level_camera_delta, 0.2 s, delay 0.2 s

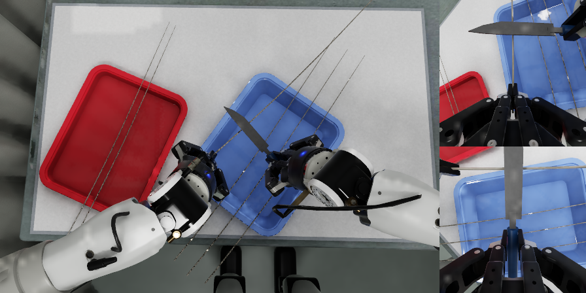R 102 685 78, -32 92 23, 70 7 71, 15. L -24 682 83, 19 87 45, 65 23 -72, 4. Camera 837, -1 99 15, 100 1 0

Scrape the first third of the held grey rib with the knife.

R469508475500500500485 L500500500500500500498
